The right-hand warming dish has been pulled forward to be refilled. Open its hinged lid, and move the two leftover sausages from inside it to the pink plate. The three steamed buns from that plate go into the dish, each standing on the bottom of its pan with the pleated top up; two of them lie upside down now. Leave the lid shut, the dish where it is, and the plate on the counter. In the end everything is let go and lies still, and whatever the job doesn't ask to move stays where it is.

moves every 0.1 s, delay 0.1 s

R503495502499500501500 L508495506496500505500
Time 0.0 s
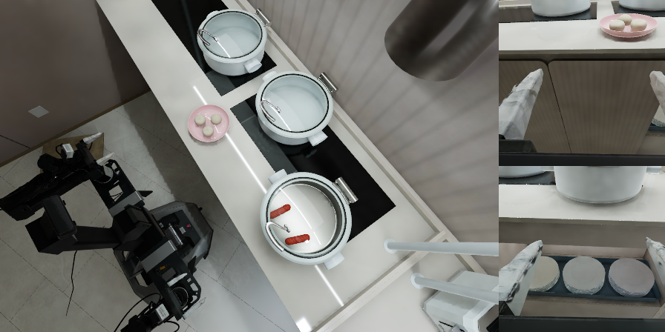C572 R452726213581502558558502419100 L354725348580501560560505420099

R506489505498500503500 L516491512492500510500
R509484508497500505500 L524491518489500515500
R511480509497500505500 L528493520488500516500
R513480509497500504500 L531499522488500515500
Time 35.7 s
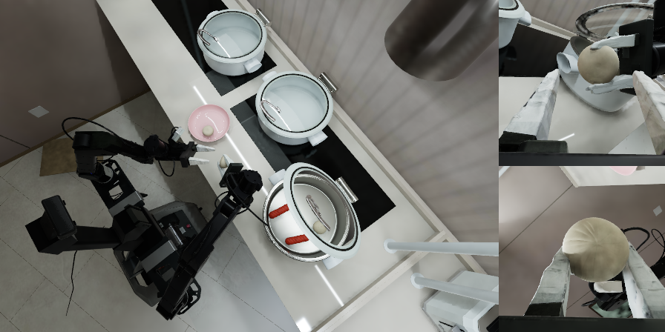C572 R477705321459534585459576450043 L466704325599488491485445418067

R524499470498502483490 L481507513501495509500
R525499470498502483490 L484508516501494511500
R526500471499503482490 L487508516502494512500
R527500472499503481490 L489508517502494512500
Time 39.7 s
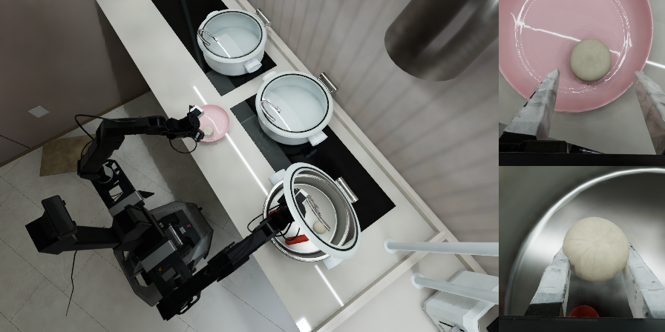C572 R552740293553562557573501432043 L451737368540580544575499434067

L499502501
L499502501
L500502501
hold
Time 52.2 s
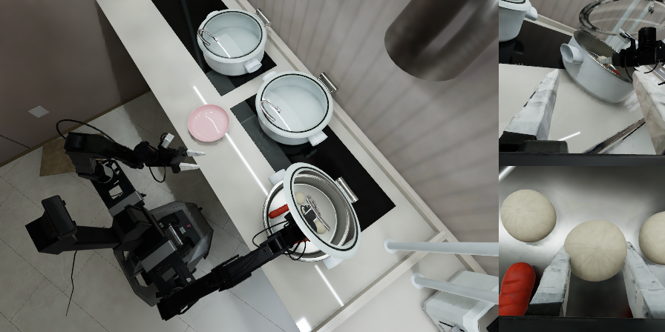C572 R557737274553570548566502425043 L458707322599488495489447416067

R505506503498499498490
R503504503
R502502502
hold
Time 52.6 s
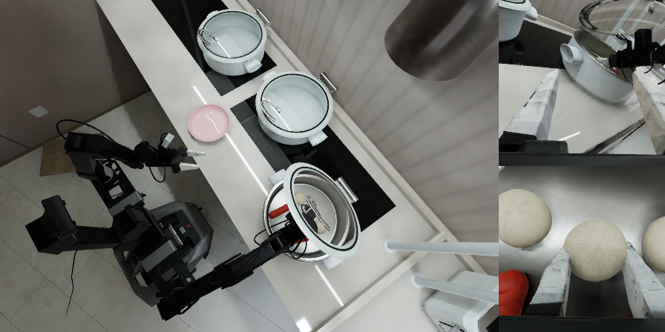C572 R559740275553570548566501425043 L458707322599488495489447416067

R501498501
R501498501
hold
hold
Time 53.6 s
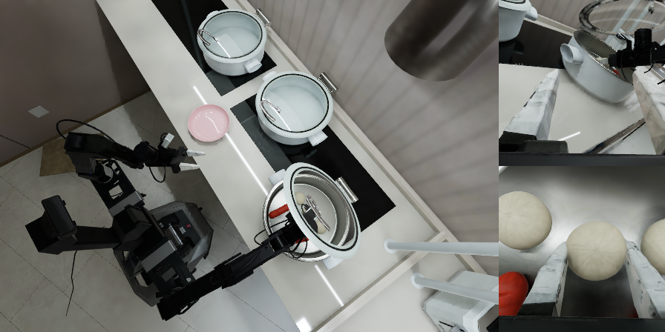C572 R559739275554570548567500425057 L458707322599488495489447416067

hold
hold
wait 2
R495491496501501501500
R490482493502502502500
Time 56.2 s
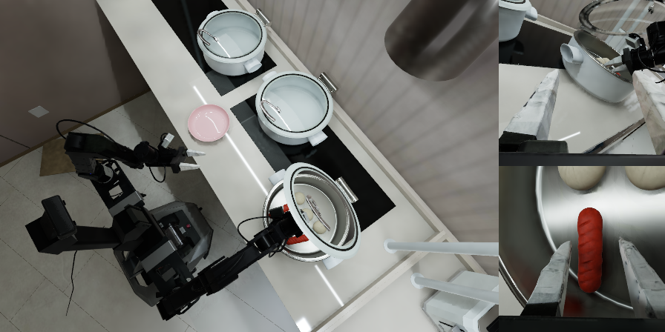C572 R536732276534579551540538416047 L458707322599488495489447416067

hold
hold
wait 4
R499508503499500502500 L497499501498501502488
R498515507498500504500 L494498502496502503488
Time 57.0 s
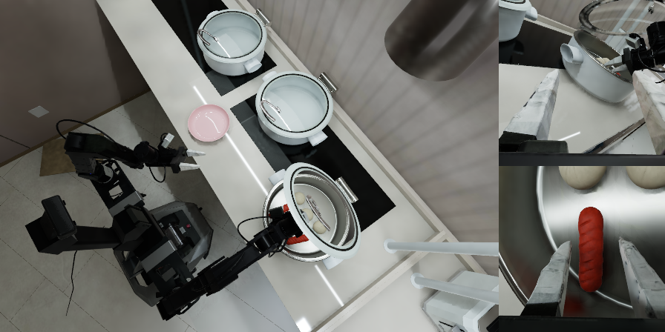C572 R536732276534579552539538416047 L458707321599489494489447416064

R497521509498499505500 L493496503495504505493
R496523509497499505500 L494497504494505506500
R497517506498500504500 L496496505493505506500
R498512506499500503500 L497496505493504505500
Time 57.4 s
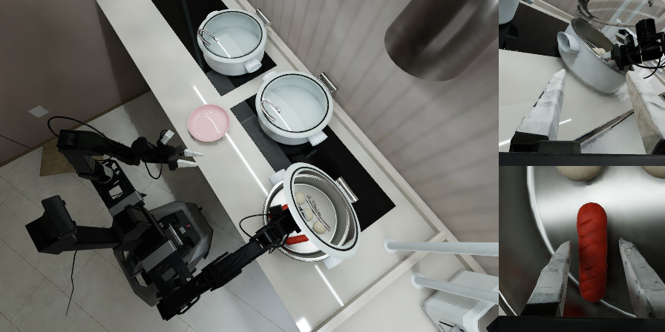C572 R535739279529582550537539416047 L455707322599496488488440421055

R499506503499500502469 L499496504494504505500
R499505502499499501469 L499497504494505506500
R500504502499499500482 L500497504493505506500
R500503501500500500489 L500496505493505505500
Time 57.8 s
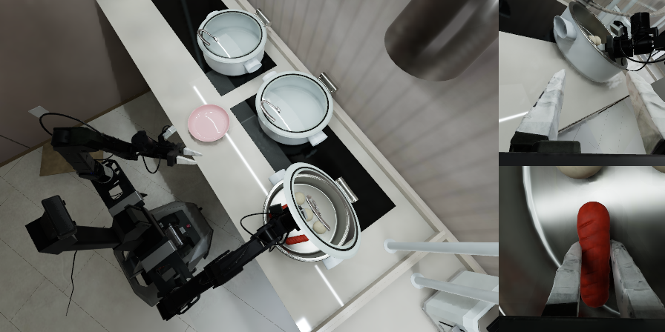C572 R534740280527583549536539415027 L455707323598504481489431428055

R500503501500500500489 L500497504493505505500
R499503501499500500489 L500498505493504506500
R500490498501500500490 L500498504493504506500
R501479495504501499490 L500497504494505506500
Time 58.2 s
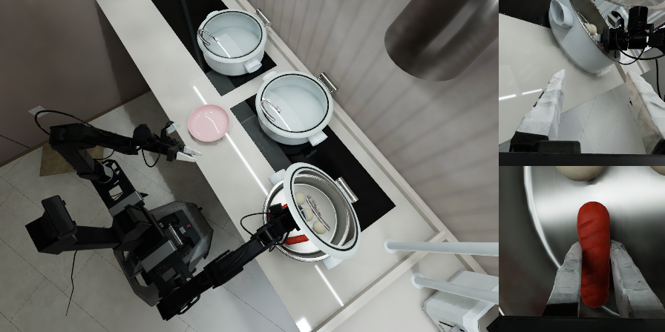C572 R535740280527582550536539415027 L454707324596510473490424436055

R507468492510504496490 L501498504494505506500
R510461488515507495490 L501498505493505506500
R507459487517508498490 L502498504493505505500
R500462491518508502490 L502500504493504506500
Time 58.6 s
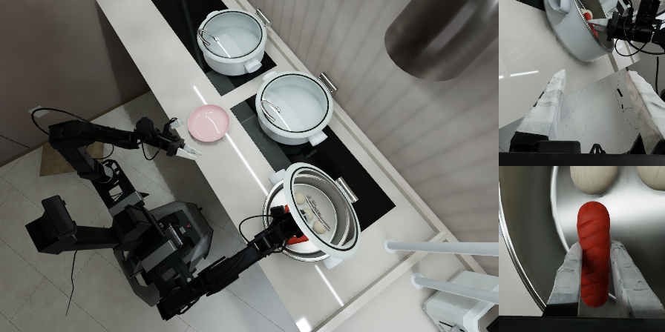C572 R536729278532573560534550420027 L454706325592515464492417444055

R490468500517507506490 L502502504493504507500
R482471505515506508490 L502502504493505507500
R475477510513504508490 L503502504493505506500
R471480514512503508490 L503502504493505506500
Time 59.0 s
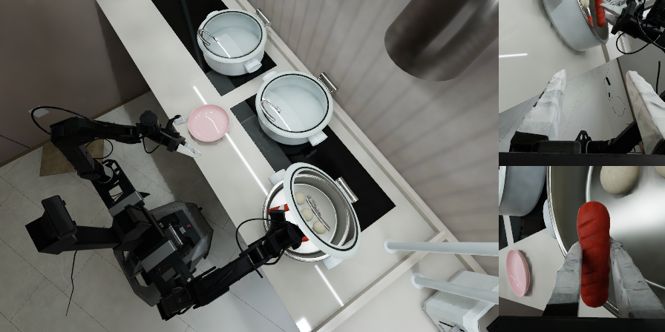C572 R532717279533562572519570431027 L454706326588519456495412453055

R468486518511502509490 L503503504493505507500
R468489519510502508490 L503503505493504507500
R468492519509501508490 L503503504493504507500
R468493520509501507490 L503503503493505507500
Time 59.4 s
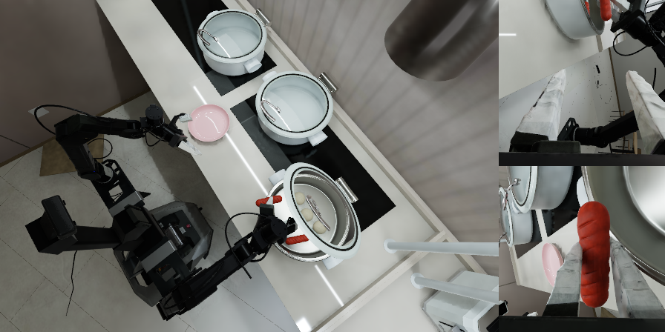C572 R520713286529554579507581442027 L454706326583521448500408462055

R468494520509502507490 L504503504493505507500
R467496520508502506490 L504503504493505507500
R468497520508502505490 L504504503493505507500
R469498521509502505490 L504504503493505507500
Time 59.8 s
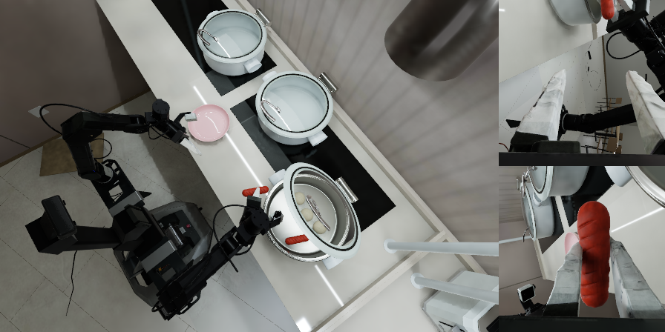C572 R508711295526547585496588453027 L455706327576523439506405471055

R469499521509502505490 L504504503493505507500
R469500521508502505490 L504504503493505507500
R469501521508503505490 L505504502493505507500
R469501521508503505490 L505504502493505507500
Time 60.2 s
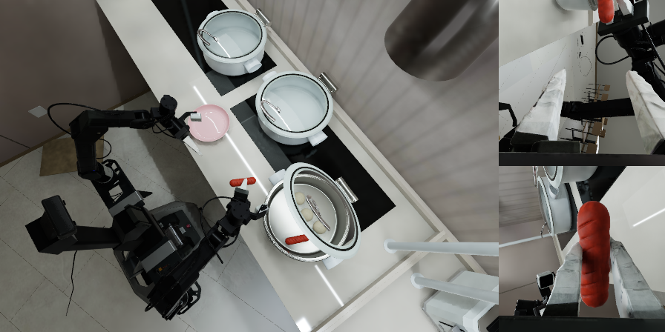C572 R497711304526539589486592464027 L455706327569524431512403479055

R469502521508502504490 L505505502493505507500
R471501520509502503490 L506505501493504507500
R481501513506502502490 L505505501496502505500
R484503511504502502490 L505505499497502504500
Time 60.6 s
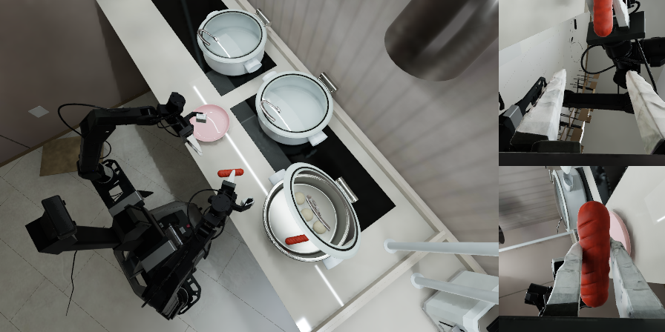C572 R486711312527530591480595475027 L457707327562523425519403486055

R486503511504502502490 L504503498496503504500
R483504512504501502490 L505504497496503504500
R487504509504502502490 L505505498497502504500
R490503507503501501490 L504504497498502502500
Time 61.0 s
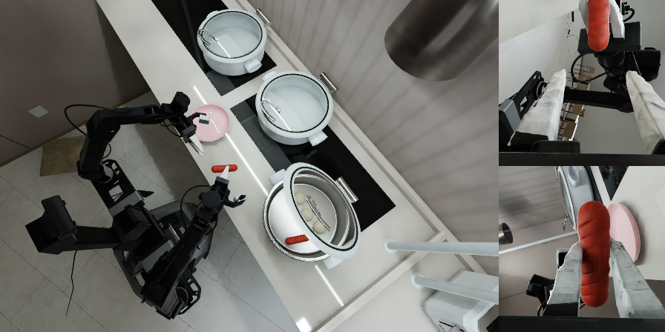C572 R481712316529526592477595480027 L458707327559522422523403490055

R493502506502501501490 L503503497
R494502505502502501490 L503503497499501501500
R494501504503501501490 L503503496
R494501504 L503503496
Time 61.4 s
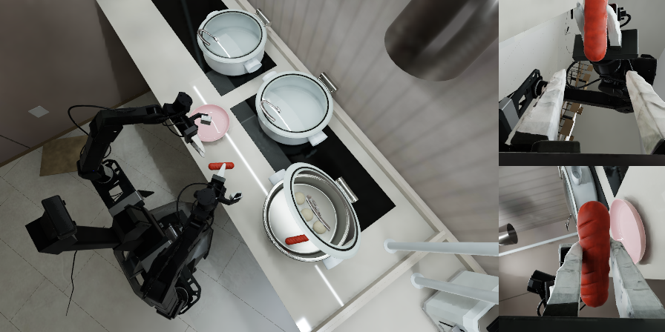C572 R478713319530523593475595484027 L459708327558522421524403491055

R495502504502501501490 L503503496499501502500
R496501504 L503503497
R497501502 L502502498
L501503498
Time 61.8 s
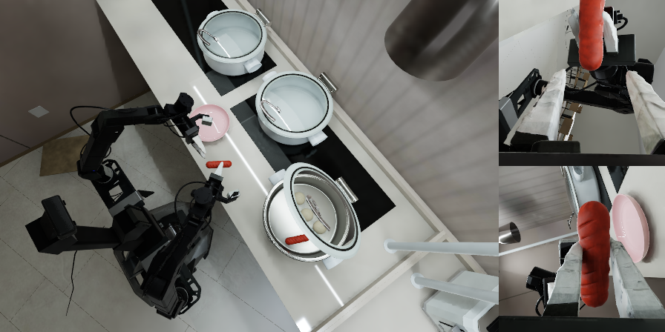C572 R475713320530522593474595485027 L459708326557522421525404491055

L501502498
L501502498
L500502499
hold
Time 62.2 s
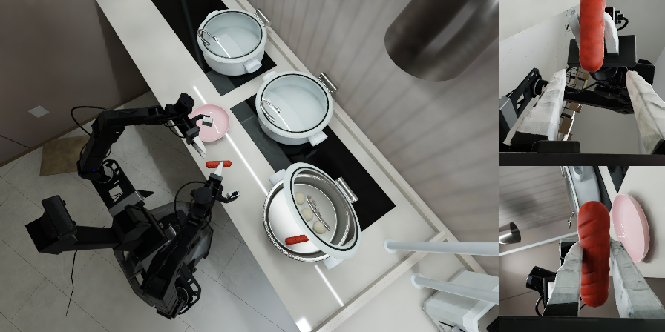C572 R475713320530522593474596486027 L460708326557522421526404491055

hold
hold
L504502494
L508504488
L511506483
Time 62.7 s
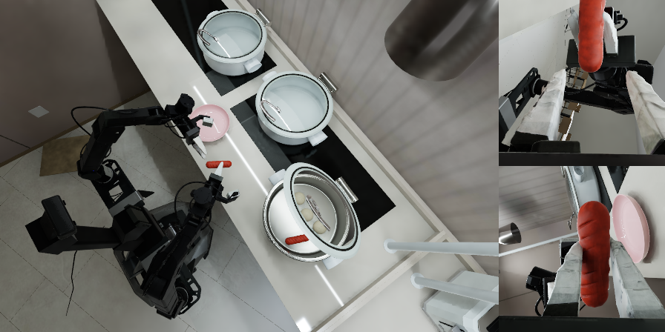C572 R475713320530522593474596486027 L460708324556522420526404492055

L512509482500500499500
L511509484
L509509485
L506505492500500500461
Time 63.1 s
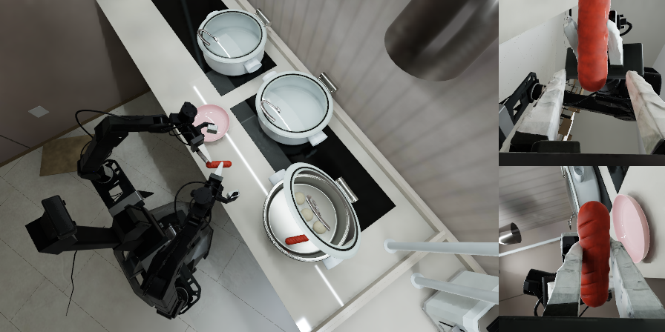C572 R475713320530522593474596486027 L465710318557521420525403492055

L502503497500500500461
L501501501500500500475
L501500501500500500489
L501501501500500500490
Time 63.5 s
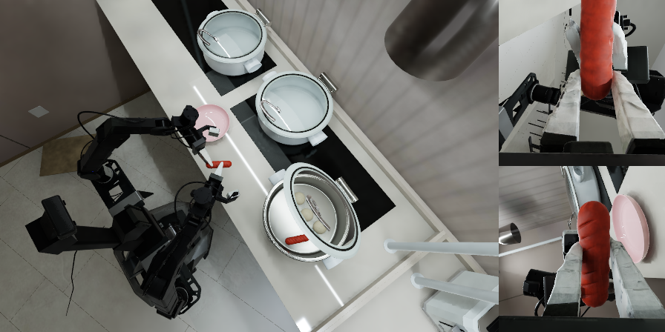C572 R476714320530522593474596486027 L466711316556521420525403492026

L501501501500500500490
R500499500500500500522
R500499500500500500522
R500500500500500500515
hold
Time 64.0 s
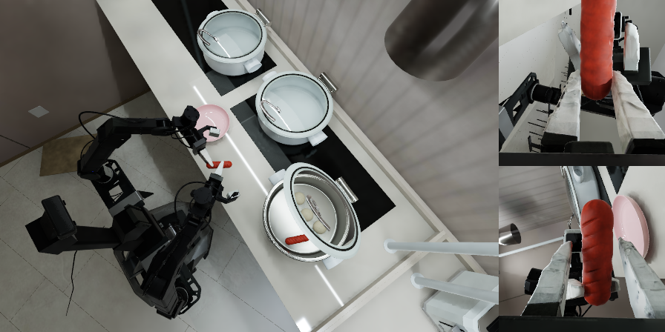C572 R476714320530522593474595486046 L466712316556521420525404492026

L499498500
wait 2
R498498492 L501501505
R495496485 L502502511501500499490
R495494476 L500507517505499499490
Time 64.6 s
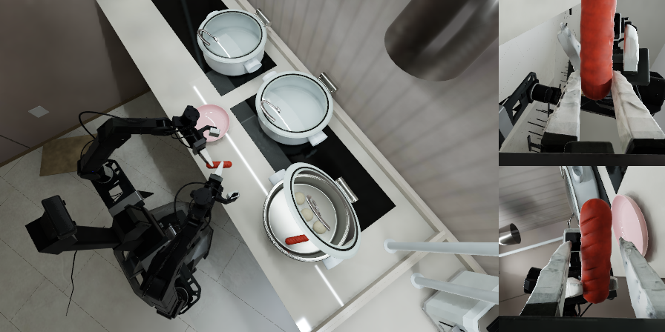C572 R475714319530522593474595486047 L466712316556521420525404492026

R496492472499500499500 L496513521509498500490
R504494469493500497500 L492514521512498501490
R514495467488500494500 L490513521513498500490
R521495467485500493500 L489512521513498500490
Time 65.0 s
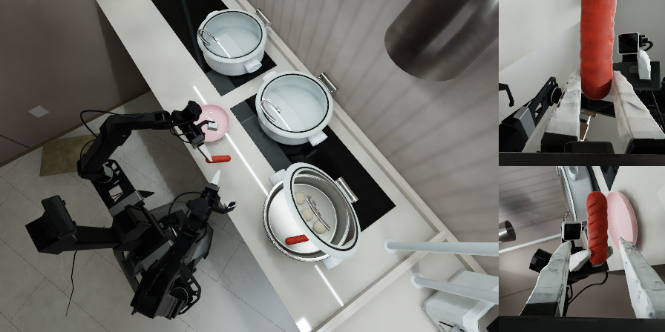C572 R474712309530528591477595479047 L464717324557531424524405479026

R524494469485500492500 L489513522513498501490
R526493471485500492500 L489510522514499500490
R527495472484500492500 L490509522514499500490
R528496474484499492500 L490510522513499500490
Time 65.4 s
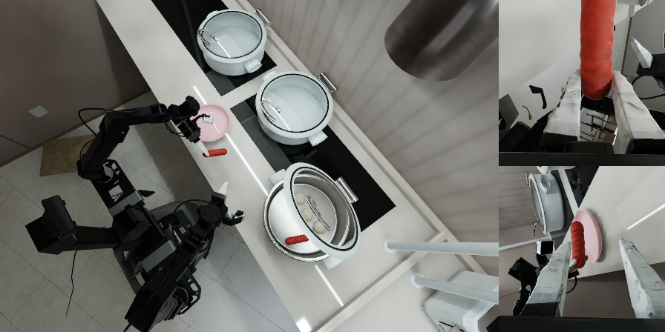C572 R482712297532545583487589456047 L460722332558546433523411460026

R529496475484499492500 L491510523514499500490
R530498476484500492500 L490510523514499501490
R530500477483500492500 L491508523514500501490
R531503478482500492500 L491508523514500501490
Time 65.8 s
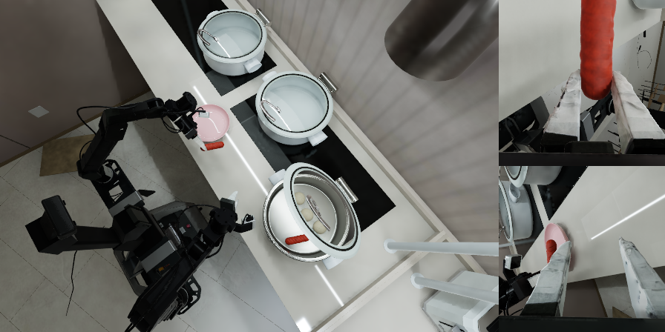C572 R492712287536560572499577436047 L456727341558559444524422443026

R532503479483500491500 L492508524514500500490
R532503479483500491500 L491509524513500501490
R531504479483500492500 L491508524513500501490
R531505481483500492500 L492507525514500501490
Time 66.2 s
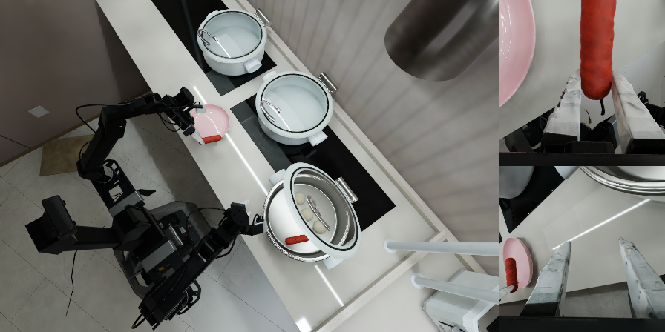C572 R503713278543571556509558419047 L453730350558569457524435428026

R532506481483500492500 L492506524514500501490
R532506482483500492500 L493505524514500501490
R532506482482500492500 L493505525514500502490
R532507483482500492500 L493506525514501502490
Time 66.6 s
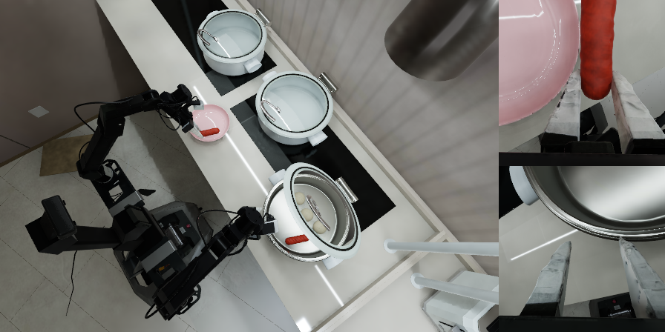C572 R514715271551577538516535408047 L450734360556578472525452416026

R533509484483500492500 L494507526514501501490
R533510485483500492500 L494509525513500502490
R533510485482499492500 L493509525513500503490
R533511486482499492500 L495509525514501502490
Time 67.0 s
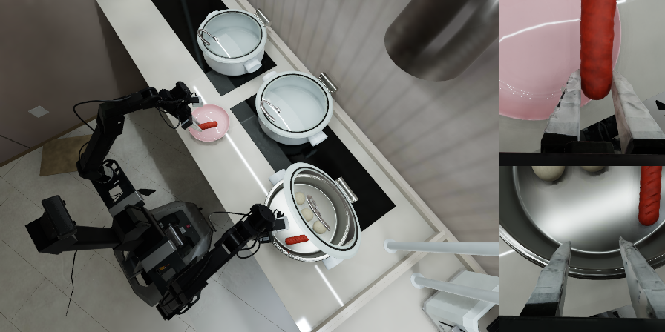C572 R526718265560577519520508402047 L447736370554584487525470408026

R533512486483500493500 L495510525513501502490
R533514486483500493500 L495512523512501503490
R532515487484500493500 L497512522511501502490
R521510492490500496500 L499509514507501501490
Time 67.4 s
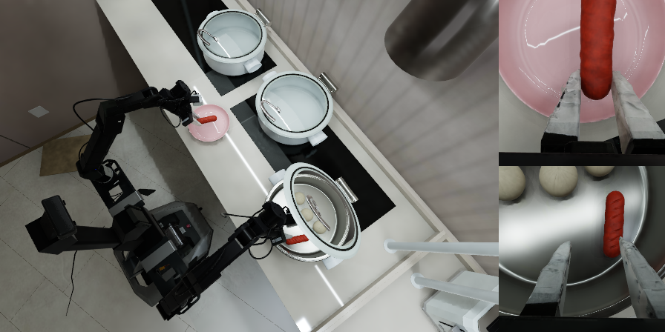C572 R538722260568573501522481404047 L446740379551586502524489403026

R518510494492501497500 L498511510504500501490
R518509494492500497500 L499512509504500501490
R518510494492500497500 L499513509504500502490
R515510494493501498500 L500510508504500501490
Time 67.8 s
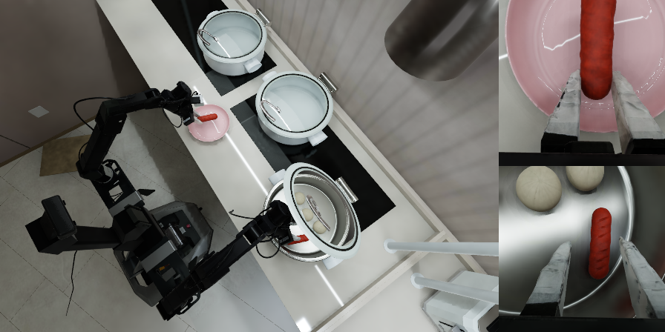C572 R545726258572569493521469407047 L446744384550586508523496403026

R511509495496501499500 L500509505
R508508496 L499509503
R507507496498500499500 L500507502
R506508496 L500506503
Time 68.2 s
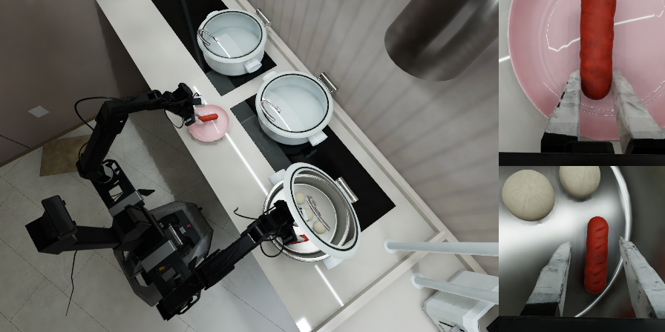C572 R549728257573567490520464409047 L446747385550586511523499403026

R506509495497501500500 L500507502501501501490
R506509495497501500500 L499507502
R505508496 L500506502
R503504497 L500504502
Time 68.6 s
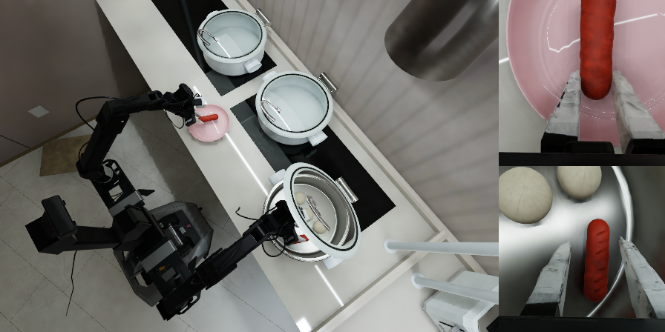C572 R550731257573567488520462410047 L446748385549586511522500403026

R502502496 L500503501
R502501496 L499502501
R502501496
R502502497
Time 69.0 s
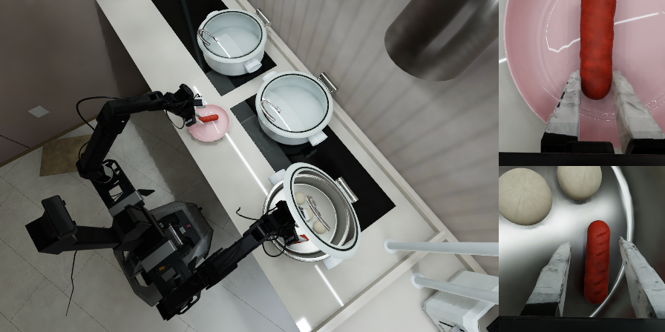C572 R551731257574567488520462410047 L446749385549586511522500403026

R501501498
hold
hold
hold
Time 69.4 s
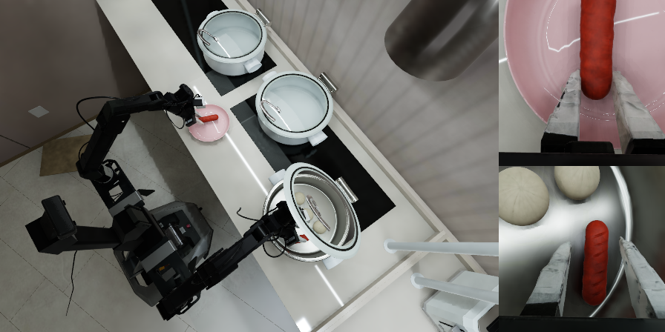C572 R551732256573567487520461410047 L446749386549586511522500403026

hold
R503508496499500502500 L500500500500500500523
R506516492498500505500 L500500500500500500523
R507521490498500506500 L500500500500500500515
R507520491499500505500
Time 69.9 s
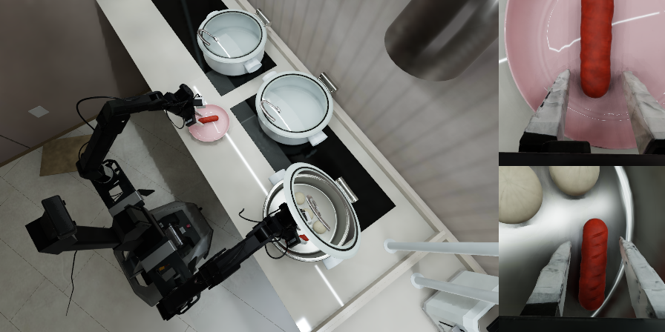C572 R552735254571569485521460411047 L446749386549586511522500403047

R505513494500500503500 L499494499
R503509496500500503500 L498489498499499499500
R501505499500500502468 L498483495496499498500
R500505500500500501468 L499477494494498497500
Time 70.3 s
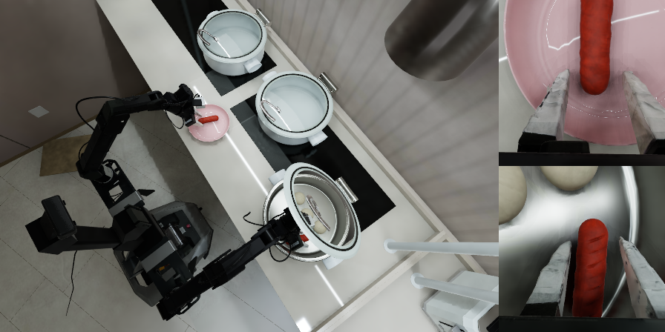C572 R554739251568572485522460411041 L445748385549587510522499403047

R500503501500500501481 L500476492493497497500
R500501501501499501489 L501478490492498496500
R499502501501499501489 L501480487490498496500
R499501501501500500489 L501481487489497496500
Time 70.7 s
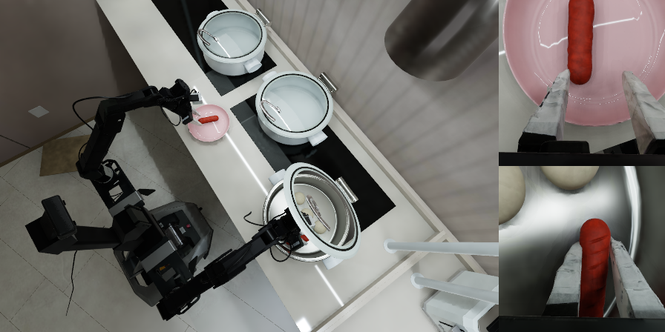C572 R555740251568572485522460411027 L445741381552585502525487404047

R498490502504500499490 L502481487489497496500
R497478504507499497490 L502483487490497496500
R496470507513499494490 L502484486490498496507
R498465508518500492490 L501486485489498496507
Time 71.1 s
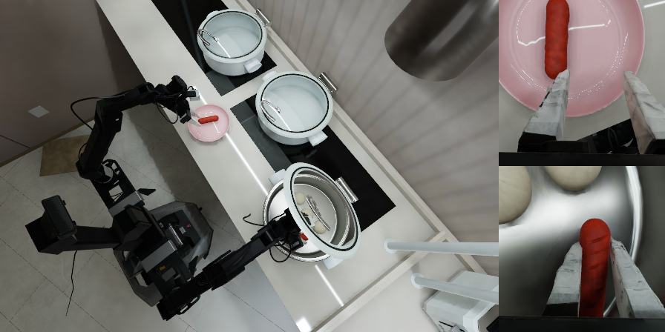C572 R554737253569572490523466409027 L446734376556582491527472408049

R496468507520500493490 L502486485489497496500
R494473507520500495490 L502486485490497496500
R490476508519499497490 L502487484489498497500
R489476510519499498490 L502487483489498497500
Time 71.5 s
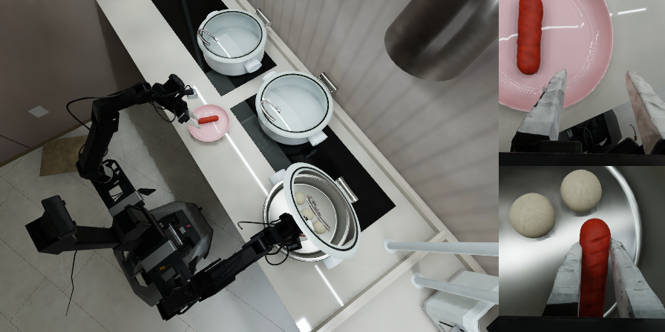C572 R552727257574567509522490403027 L447729371561577481529456415054

R485476511520499499490 L503488483489498496500
R483476512520498500490 L502488482489498496500
R480478513519498502490 L502489482489498497500
R478479515519498503490 L503489481490498497500
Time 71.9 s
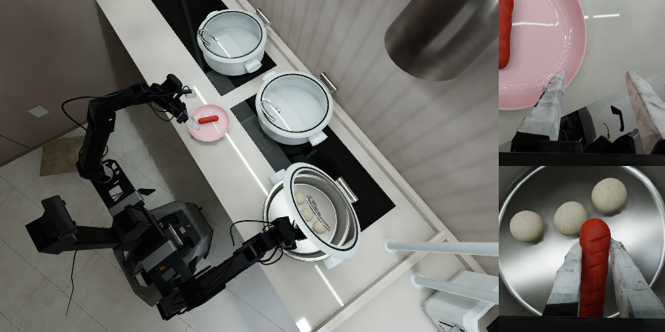C572 R546720262573562529523517404027 L448725365565570472530442424054

R475481518519497504490 L503489480490498496500
R472481520519496505490 L502489479489499496500
R470483521518496506490 L502489479489499496500
R469484521517496506490 L503489480489498497500
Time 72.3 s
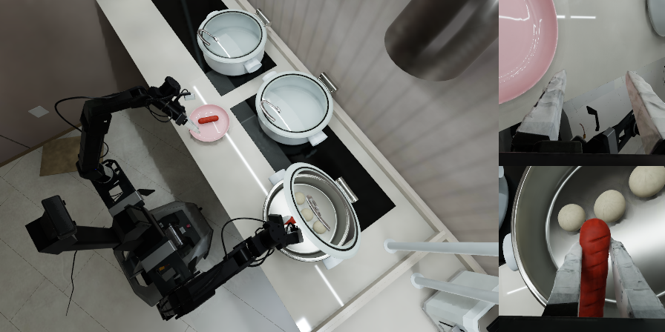C572 R537714268567558547523544413027 L449722358570562464529430435054

R469487523516495507490 L503490479489499497500
R468488523516495507490 L503490478490499496500
R469489523515495507490 L503491479490498496500
R468490523515495507490 L502490477489499496500
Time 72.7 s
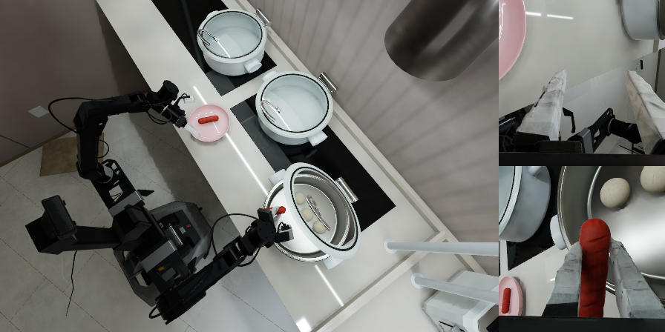C572 R526710277558553562521565426027 L451718351574553458528419448054

R469492524515495507490 L502490477489499496500
R468494524514494507490 L503491477489499497500
R468495524514494508490 L503492477489499497500
R468495524514495508490 L503492477490499496500
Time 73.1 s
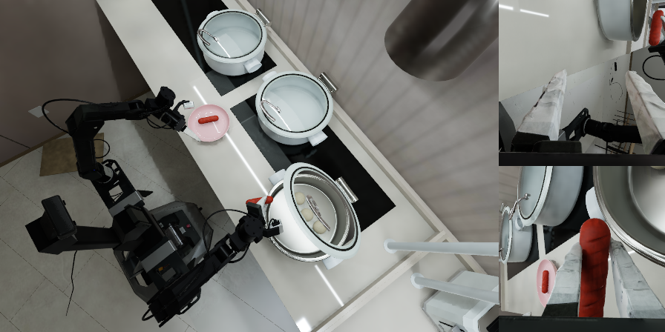C572 R515709286548545575516580442027 L452715344577542452525411462054

R469496525514495507490 L503493476490499496500
R469497525514494507490 L503492476489500497500
R469499525513494507490 L503493476490500497500
R470500525513494507490 L504494477490499497500
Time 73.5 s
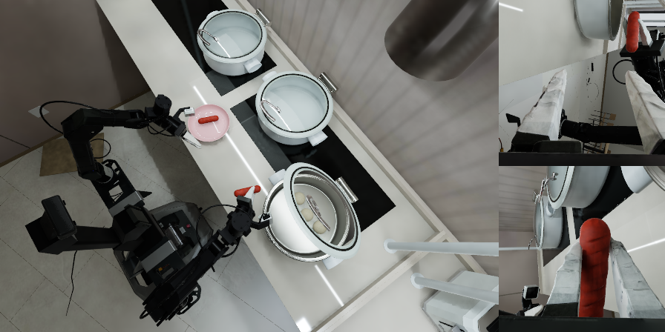C572 R505708295539534586509591460027 L454712336580531449522405477054

R469501526513494507490 L504495476490499497500
R470504526512495507490 L504495476491499497500
R470506526512495507490 L505495476491500497500
R472506525511495507490 L505495477492500497500
